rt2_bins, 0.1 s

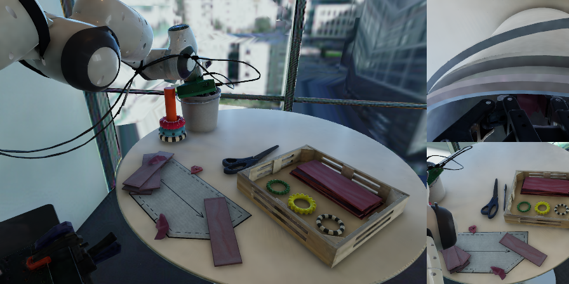R 794 392 67, 33 13 -93, -78 59 -20, 28. Camera 202 -431 463, 54 69 -47, 78 -62 -1

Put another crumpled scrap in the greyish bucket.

0 128 128 127 128 128 128 255
